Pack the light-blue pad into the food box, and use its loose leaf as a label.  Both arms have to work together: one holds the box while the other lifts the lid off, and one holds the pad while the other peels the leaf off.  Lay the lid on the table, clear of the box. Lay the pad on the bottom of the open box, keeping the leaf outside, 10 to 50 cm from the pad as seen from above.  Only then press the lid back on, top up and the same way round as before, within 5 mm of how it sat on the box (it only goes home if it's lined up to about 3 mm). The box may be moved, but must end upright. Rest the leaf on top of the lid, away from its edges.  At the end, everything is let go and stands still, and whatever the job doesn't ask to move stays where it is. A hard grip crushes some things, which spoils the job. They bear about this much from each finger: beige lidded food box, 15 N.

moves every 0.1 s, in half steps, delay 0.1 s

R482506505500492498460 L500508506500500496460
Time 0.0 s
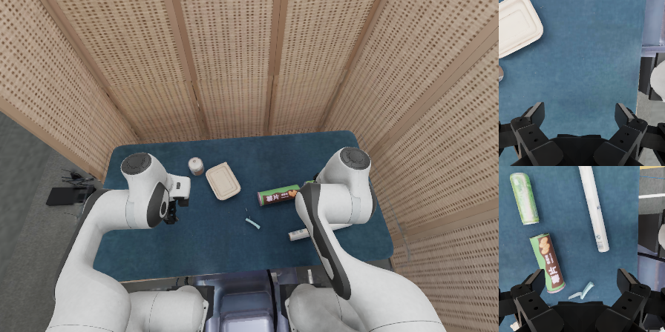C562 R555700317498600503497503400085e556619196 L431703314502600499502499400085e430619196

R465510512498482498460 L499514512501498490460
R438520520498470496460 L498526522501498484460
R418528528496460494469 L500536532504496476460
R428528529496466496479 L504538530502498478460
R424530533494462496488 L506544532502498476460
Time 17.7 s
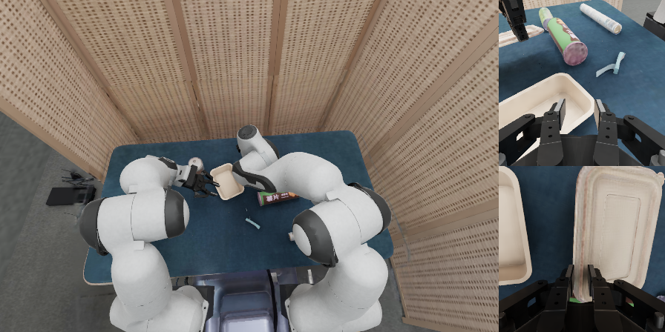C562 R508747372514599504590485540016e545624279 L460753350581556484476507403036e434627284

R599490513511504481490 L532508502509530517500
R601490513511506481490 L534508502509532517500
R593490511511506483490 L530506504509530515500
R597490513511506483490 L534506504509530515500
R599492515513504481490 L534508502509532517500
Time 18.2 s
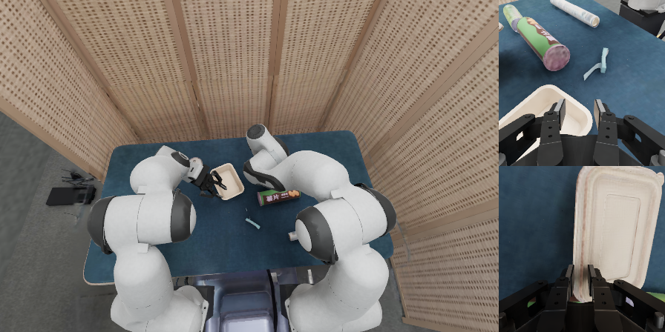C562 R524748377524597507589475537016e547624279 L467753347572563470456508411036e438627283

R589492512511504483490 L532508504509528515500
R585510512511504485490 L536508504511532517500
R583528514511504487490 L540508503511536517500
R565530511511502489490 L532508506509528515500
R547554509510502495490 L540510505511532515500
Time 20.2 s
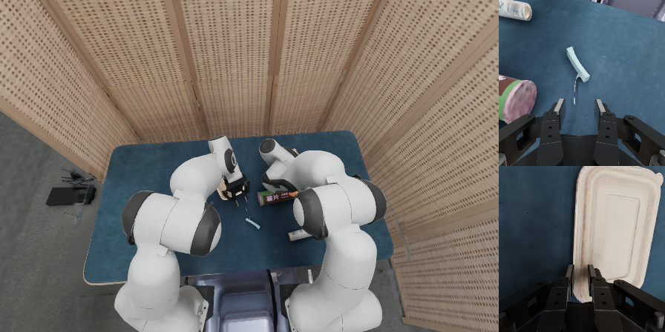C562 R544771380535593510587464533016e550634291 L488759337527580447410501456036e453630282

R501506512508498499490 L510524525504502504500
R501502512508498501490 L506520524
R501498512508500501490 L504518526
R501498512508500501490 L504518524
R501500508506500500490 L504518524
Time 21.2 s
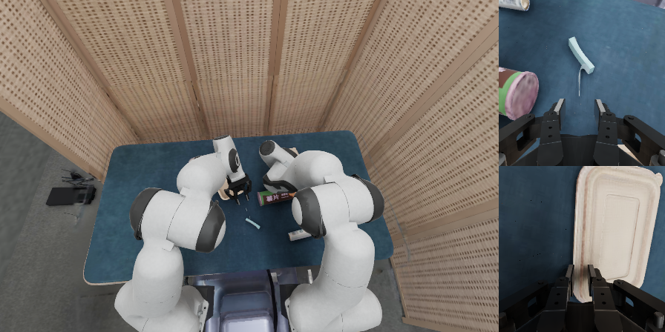C562 R544772382535593513587463532016e549635292 L490763340525582448409501458036e455632284

L500496498
L498496498
L498496498
L498496498
L498496498
L498496498
L498496498
L498496498
L498496496
L500496496
L500496496
R500494500500500500520 L500496496
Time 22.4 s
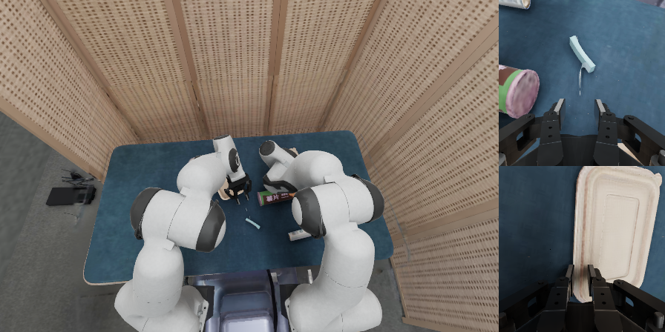C562 R544773382535593513587463532016e549635292 L490763340525582448410500457036e455633284

R498492498500500500520 L500496496
R494478498500500500520 L498498496
R490464495500500500512 L498498496
R483440491 L498500496
R475418482 L498500496
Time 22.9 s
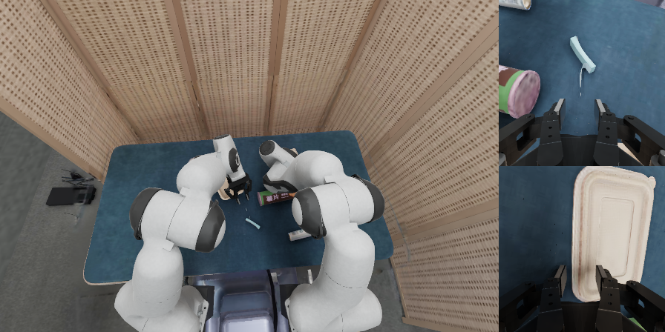C562 R544771383535593514587463532036e549634291 L490763340525582448410500457036e455632284

R469394458496494502500
R466374436494490504500
R466386413492486505500
R469404400490484505500
R473428394490484505500
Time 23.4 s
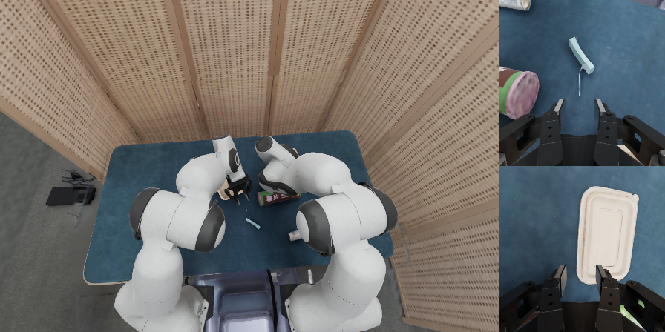C562 R536755379531593518586464536036e549625281 L490763340525582448410500457036e455632284

R472454390487484507500
R470472388487482509500
R465484391489480511500
R463490393491478511500
R461492395493478512500
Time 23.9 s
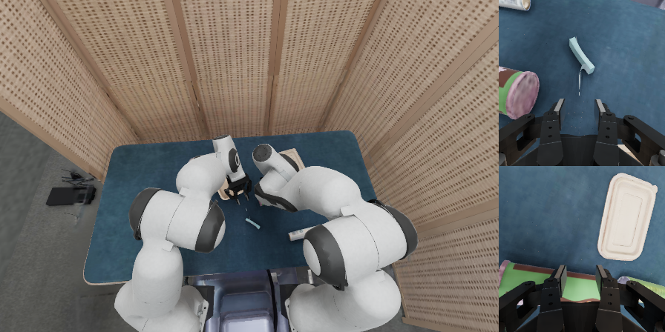C562 R529748362526595517583470547036e549617266 L490762340525582448410500457036e454632284

R463490397493480512500
R463490397493480512500
R463488397493478512500
R463490399495478512500
R461490399495478512500
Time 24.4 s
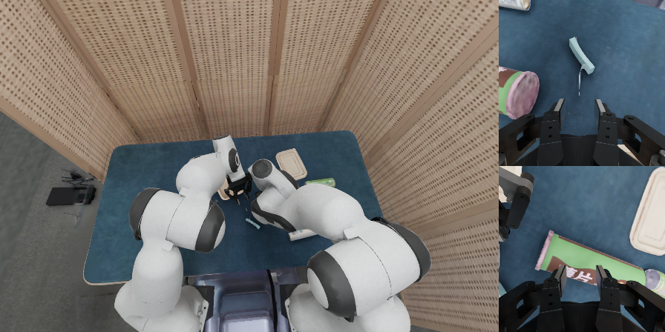C562 R521748346517597516579477557036e548613255 L490762340525582448410500457036e454632284

R459490397495478510500
R459490399495478510500
R457496399495478510500
R459502401495478510500
R462508407495478510500
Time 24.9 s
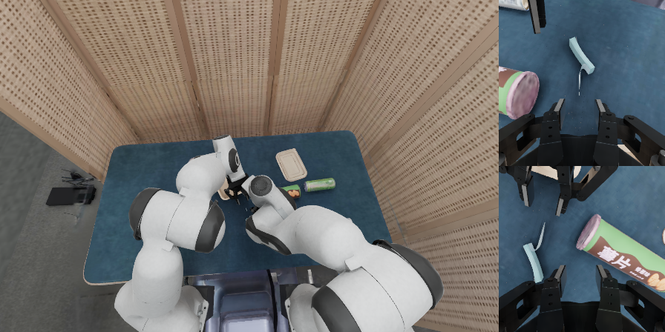C562 R512748329508598515572484567036e547611243 L490762340525582448410500457036e454632284

R475506430497482508500
R482514445498486506500
R487520455498488506500
R487524459498490506500
R487526463496492504500
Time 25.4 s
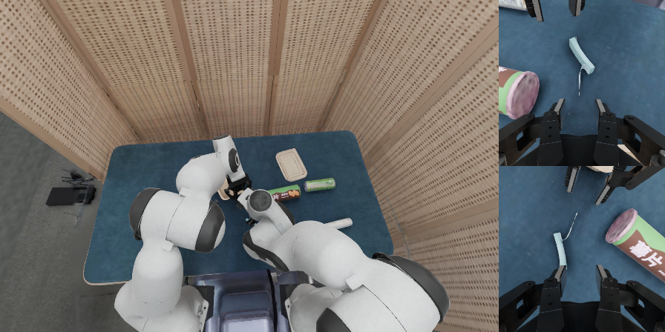C562 R507750319503599515566487574036e548610238 L490762340525582448410500457036e454632284

R486524467496492504500
R486522473496494504500
R486522475496494504500
R486524477496494504500
R486524477496494504500
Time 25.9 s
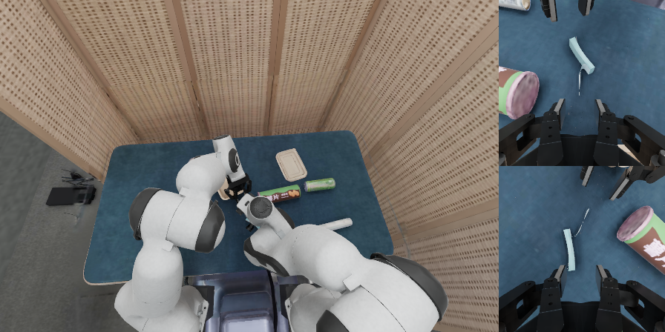C562 R506753315501599515564487576036e547610238 L490762340525582448410500457036e454632284

R486524477496494504500
R489520481494496502500
R491516485494496502500
R493512489
R493512491
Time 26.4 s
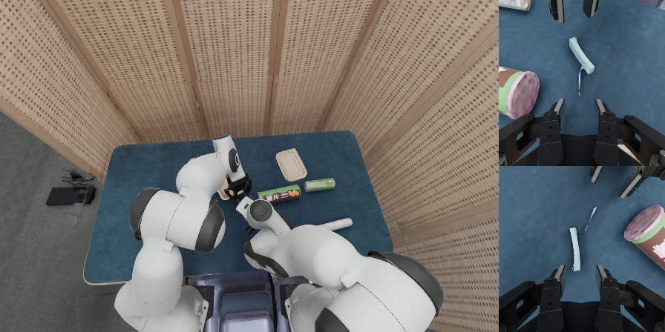C562 R505755313500599515563488577036e547610239 L490762340525582448410500457036e454632284

R493510491
R493510491
R493510491
R494508496
R496504498
hold
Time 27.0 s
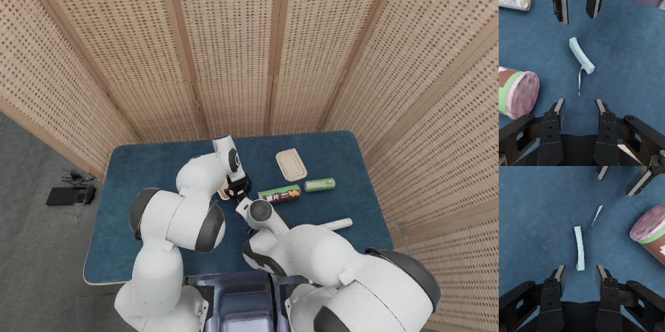C562 R504756311500599513562490578036e546610240 L490762340525582448410500457036e454632284

R498498504
R498498504
R498498504
hold
hold
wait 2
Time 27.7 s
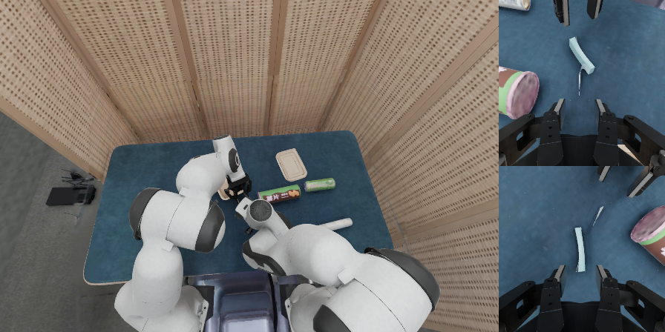C562 R504756312499599513562490578036e546611241 L490762340525582448410500457036e455632284

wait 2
R502528502 L509514485
R502550506 L516524471
R501552508 L518526469
R501558508500504500500 L518532471
R499554510 L516532477
R499548512 L515530481
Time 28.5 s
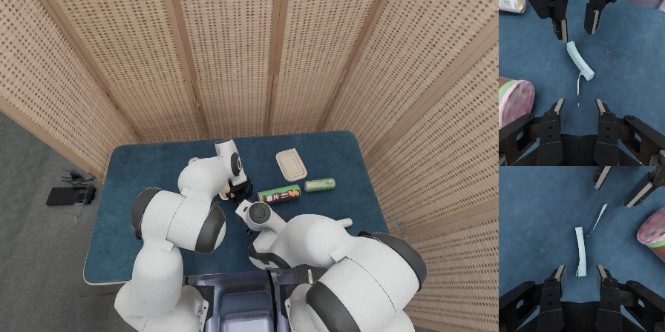C562 R504763312500599514561489578036e545612249 L491765336524581447409499459036e455632284

R501540512 L515526487
R503532512 L515526489
R503528512 L517526491
R501524510 L517526493
R501522508 L517526493
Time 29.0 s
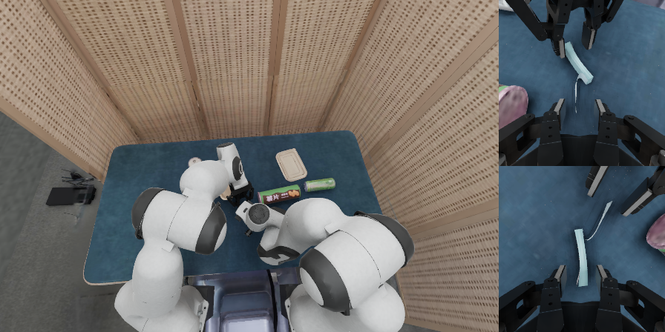C562 R504769313500599513562490578036e545615260 L492768333523581447409499459036e456632284

R499522508 L517526493
R499522508 L517528493
R500516506 L514524495
R500510506 L514520499
R500504506 L512516501
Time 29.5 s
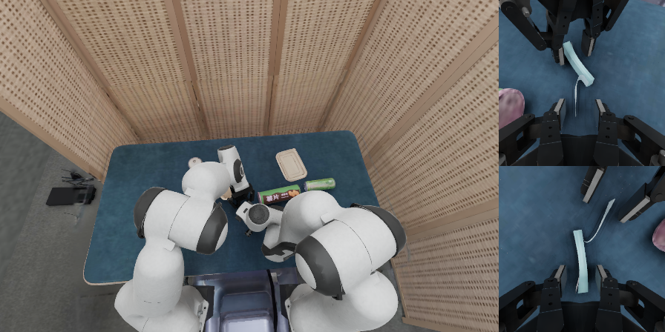C562 R504773313500599513563490577036e544617265 L493770331523581447409498459036e456633284

R502500506 L512514503
R502498506 L512512503
R504498506 L512512503
R502498504 L510512501
L506510500
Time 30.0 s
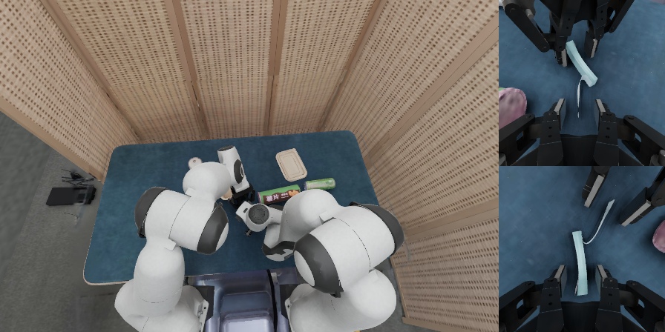C562 R504773314500599513563490577036e543618266 L494771331524582447410500457036e457633284

L500506500
hold
L496498502
L498496502
hold
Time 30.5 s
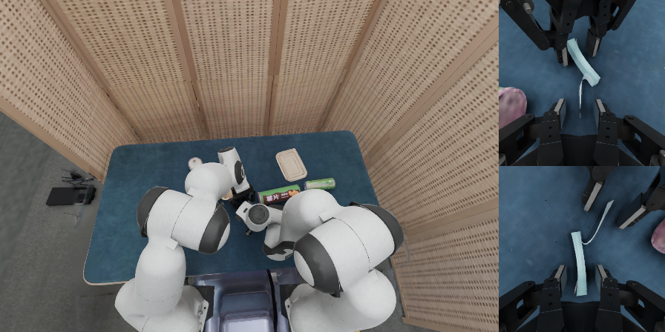C562 R504773314500599513563490577036e543618266 L494773331525582448410500457036e457634284

hold
hold
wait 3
R502498500500500500464 L500496500500500500464
R502498500500500500464 L500496500500500500464
R502498500500500500467 L500496500500500500468
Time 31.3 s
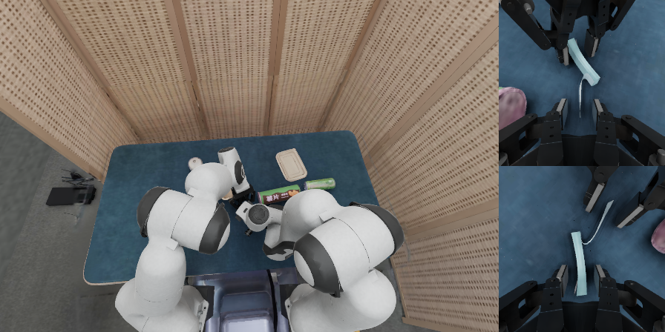C562 R504773314500599513563490577028e543618266 L494773331525582448410500457027e457634284

R500498500500500500476 L500496500500500500477
R500498500500500500485 L500496500500500500487
R502498500500500500490
R502498500500500500490
R502500500500500500490
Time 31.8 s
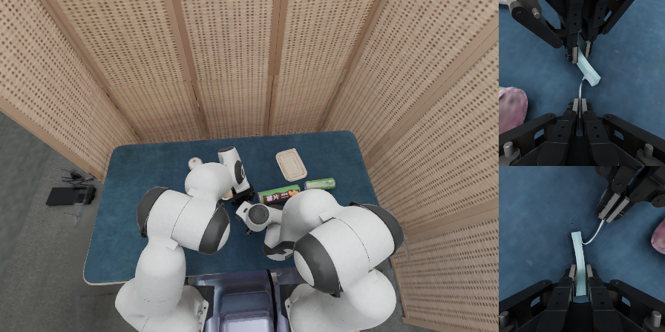C562 R504773314500599514563490577010e543618266 L494772332525582448410501457002e457634284

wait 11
L502498506
L505496514
L506492524
L508488535
L505474542
L503464546
R502478496 L497456546
R504454494 L491452543
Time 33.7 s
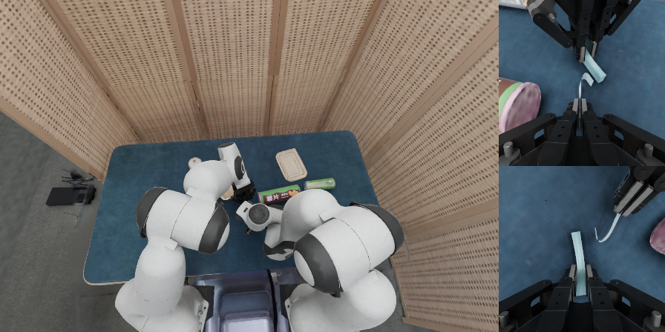C562 R504773314499599514563490577010e544617265 L496768336526582449410502457002e457634284

R507434490 L487454539
R513418487 L488458535
R519436483502498494490 L490474525
R519456481502498494490 L491488517
R517478481500500494490 L493500512498502506498
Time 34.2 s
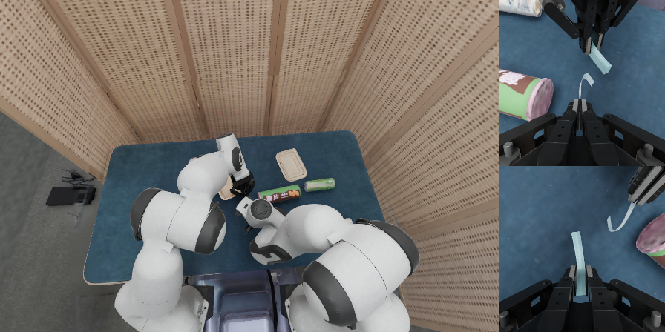C562 R503764315497599514563491577010e545613255 L495760341527582449410503457002e455632283

R513492485 L493504510498502506498
R509498487 L495506510
R505500488 L499506510
R503498492 L502508506
R502496494 L504508504
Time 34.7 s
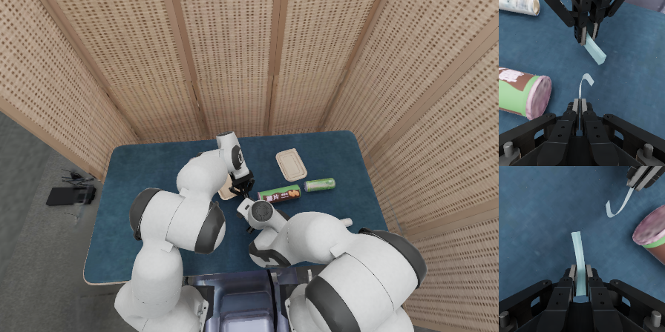C562 R505762313499599513563490577010e545612249 L494759342525582448410500457002e455632284

R502496498 L504508502
L502504500
hold
hold
hold
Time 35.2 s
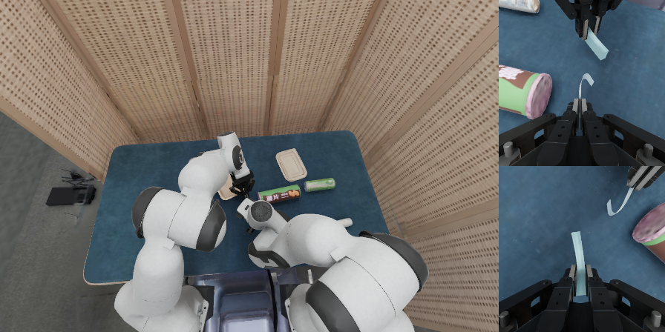C562 R505762313500599513563490577010e545612248 L494760342524582448410500457002e455633285

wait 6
R491480511 L488478499
R484458523500496500490 L476460498500496500498
R467426548500494500490 L448436500502492500498
R447402570502490500490 L424418501502486500498
R436416584502488500490 L408428496502484498498
R434440590502488500490 L405448487500482498498
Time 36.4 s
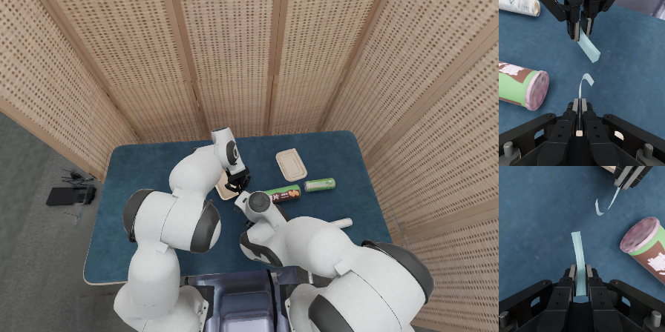C562 R502753319499599513561490578010e545611243 L488753345526582449411499454002e451630283

R438468588500490500490 L407468482500482498498
R453492565496492500490 L435488479500488500498
R455508569496492500490 L439496480500490498498
R452516579496490498490 L437500482502490498498
R445516592498490498490 L427502485502490498498
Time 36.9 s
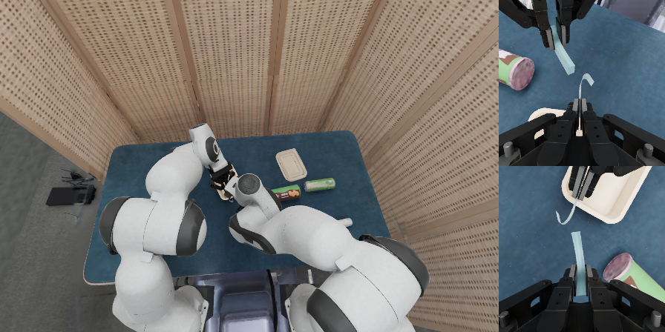C562 R493745331498599514557490581010e545612247 L473747345531582451416499445002e444625279

R454516579498492498490 L439500488504492498498
R452516583498494498490 L435500489504492498498
R452516587498492498490 L433500489504490498498
R445514596498492496490 L425500489504488496498
R454514581500494496490 L441502488504492496498
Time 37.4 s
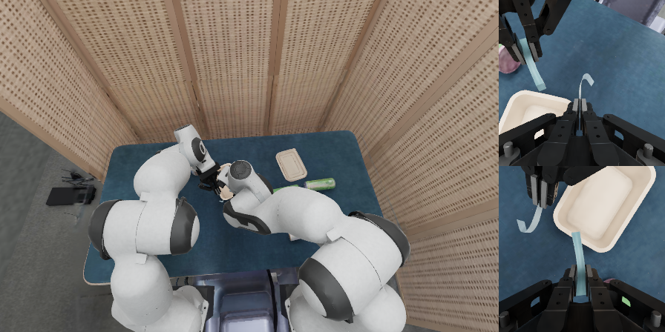C562 R485745343497599513553491584010e543615259 L460747345534581453421498439002e440624278

R452522583500492496490 L437502488504490496498
R450530587500492496490 L435502489504490498498
R445534594500490496490 L424500491504488498498
R454532579500492496490 L443500490504492498498
R461552573500494496490 L435500489504492496498
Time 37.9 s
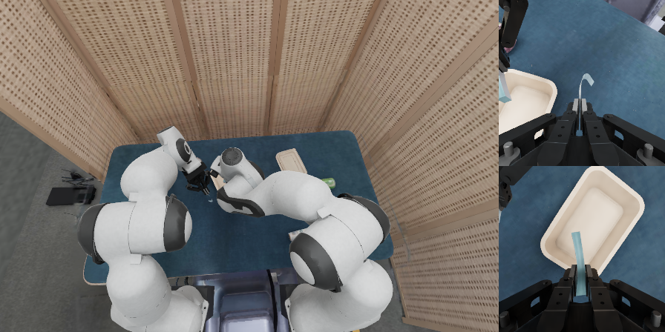C562 R478747355496599513549491586010e541620271 L447747345538582456426498432002e436623278

R465570566500494496490 L429500489504490496498
R468576562502494496490 L425500489504490496498
R472584552502494496490 L415506488504488496498
R477584543504496496490 L417510488502488496498
R481578537506498498490 L423512489502488498498
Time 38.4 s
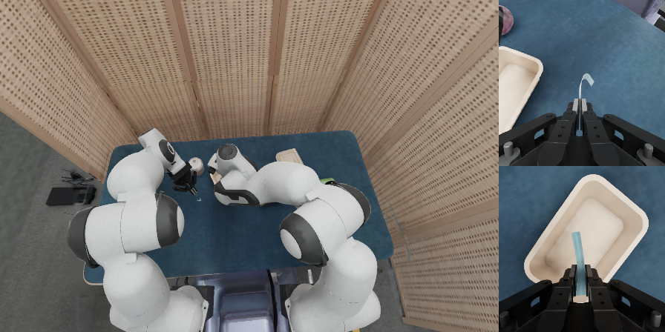C562 R474757362496599510546493588010e538628281 L433747346541582461432499426002e432623278

R482558531508500499490 L447512488502492498498
R484548529508500499490 L459522491502494498498
R484540527508502499490 L468530492
R486536527508502499490 L470534494500498498498
R486534527508502499490 L472536496
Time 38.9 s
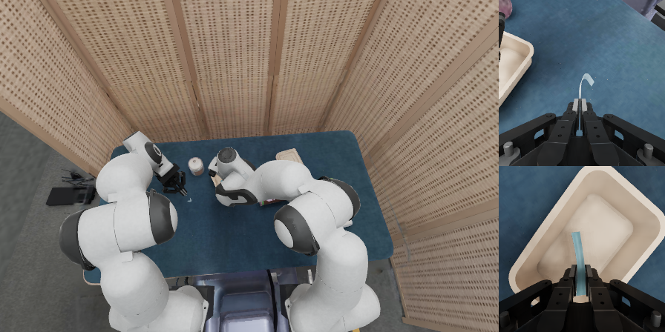C562 R473766363497600509545494589010e535633287 L423748345544582463437499422002e428623278

R486532525508502501490 L474534500502498498498
R486530525510502501490 L478530504
R486528525510500501490 L479528509504498498498
R488528525510500499490 L479526511506498498498
R488528523508500499490 L479528513506496498498
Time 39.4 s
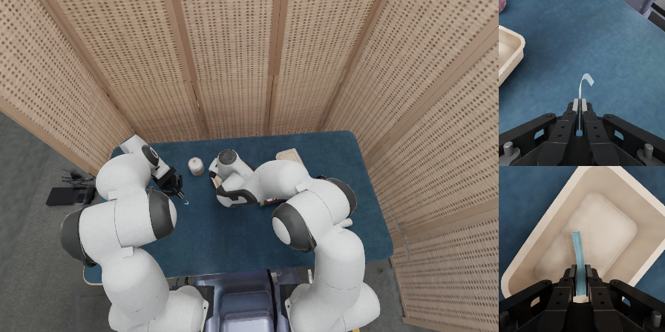C562 R473769363496600509546494589010e535635289 L419751343545581462438497421002e427625280

R486524523508502499490 L481526515506498498498
R486520523508502499490 L487524515506498498498
R486516525508502501490 L493520518506498498498
R488514525508502501490 L495518516508498499498
R488514523508500501490 L497518516508498499498
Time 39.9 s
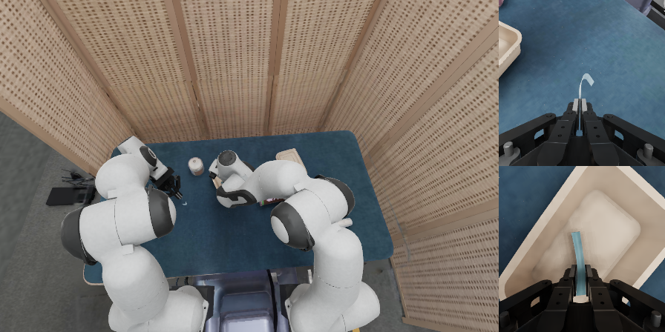C562 R473771363497600509546494589010e534636289 L417752342545581462439497421002e427625281

R488514523508500501490 L497518516508498499498
R489514519508500499490 L499516512506498498498
R491510513 L499512508
R493504508 L502506504
L504502504
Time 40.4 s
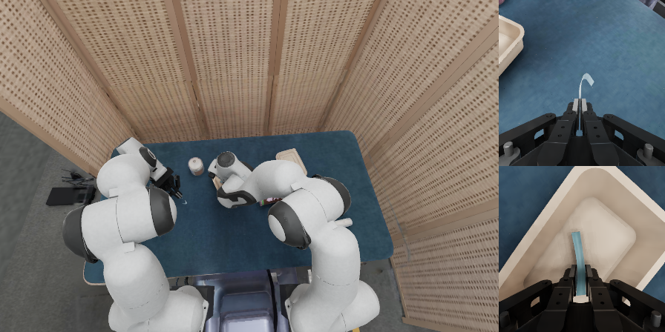C562 R472773366497599513546490588010e533638291 L416755344546582465440500420002e427626282

L504498502
hold
R504498498
R504498498
R502498498
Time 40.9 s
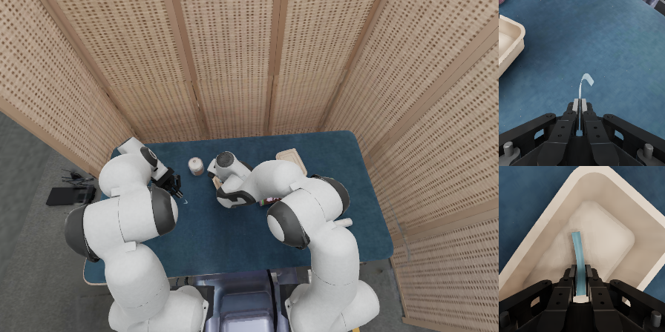C562 R471773366497599513546490588010e532638291 L416755345546582466440500420002e427626282

R502498498
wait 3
R502498498500500500529
R502498498500500500529
R502498498500500500528
R502498498500500500519
R502498496500500500511
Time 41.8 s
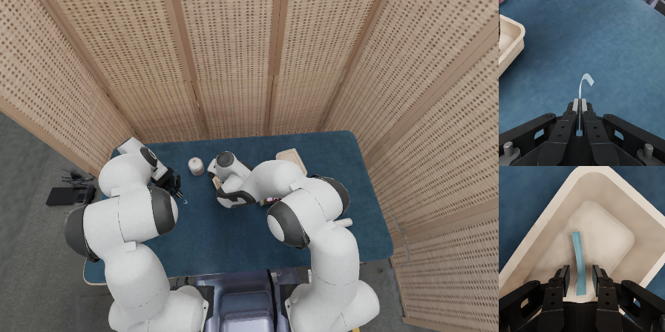C562 R471773367497599513546490588033e532638291 L416755345546582466440500420002e427626282

hold
hold
hold
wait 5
R502488500
R502478500
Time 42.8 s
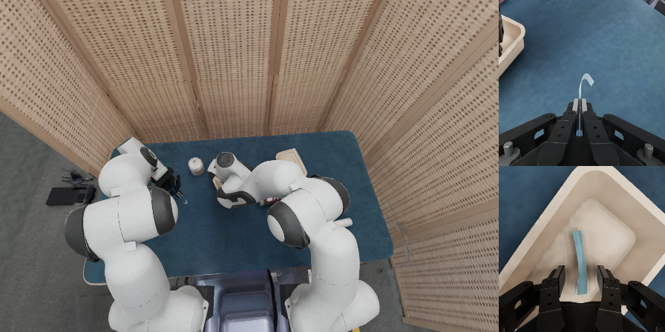C562 R471773366497599513546490588039e532638290 L416755345546582466440500420002e427626282

R502452500
R502430498
R524408502496508500500
R546396505492514499500
R571424511490520499500
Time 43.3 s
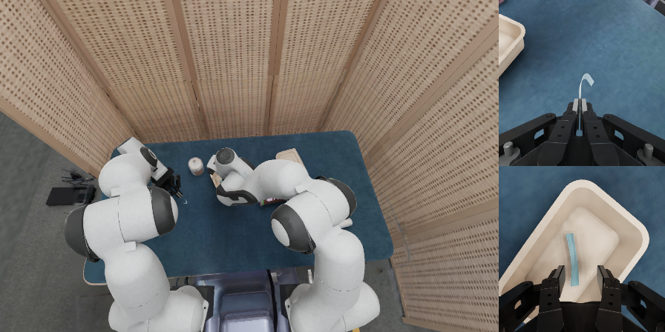C562 R472763369497599516547487587039e535634287 L416755345546582466440500420002e427626282

R587454512488524499500
R593486513488524499500
R564504502488518499500
R562508504488518499500
R562506508488522501500
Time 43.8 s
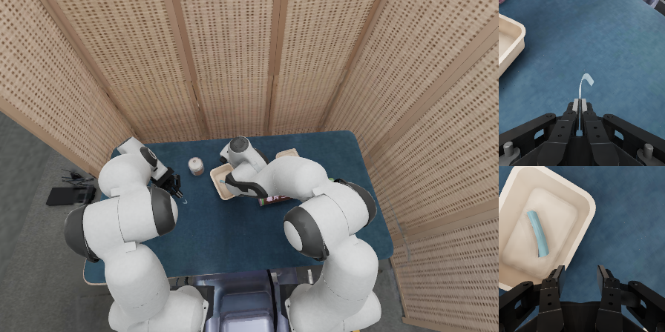C562 R488755374500599515559488580039e541628283 L416755345546582466440500420002e427626282

R573504515488526501500
R557500510490522501500
R561500512490522501500
R563500512488524501500
R573498517488528501500
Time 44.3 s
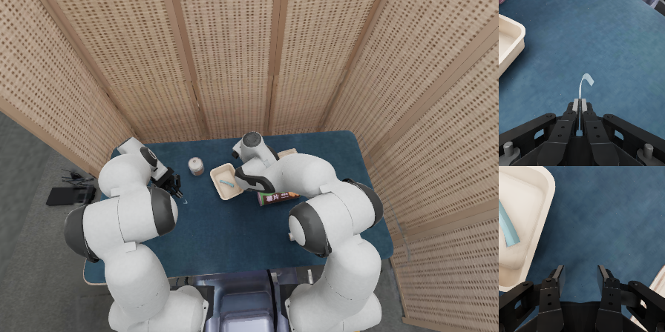C562 R501756378502599513569489571039e545628284 L416755345546582466440500420002e427626282

R553498514490522501500
R557498518490522501500
R559498520490524501500
R568498527488528501500
R548498523490522501500
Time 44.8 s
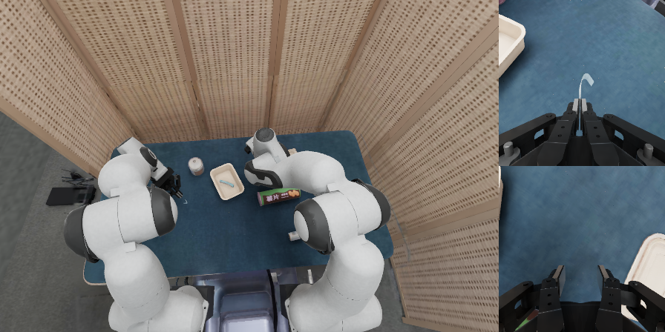C562 R516756381504599511579490561039e548628284 L416755344546582466440500420002e427626282

R552500526490524503500
R554504528490526503500
R560506530490526503500
R546508529490522503500
R538514529490520505500
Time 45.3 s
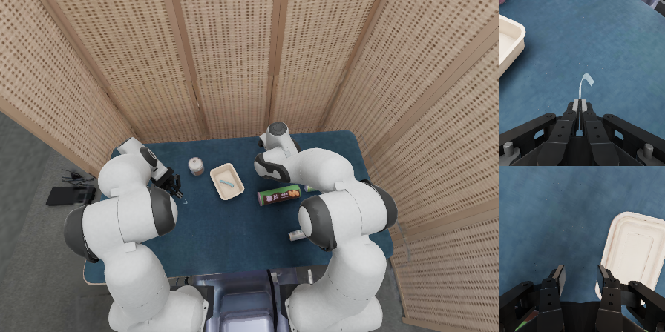C562 R530755385507599509587490549039e551628285 L416755344546582466440500420002e427626282

R528520526490518505500
R522522526490516505500
R518522523490514505500
R513520521492512505500
R507518521492510505500
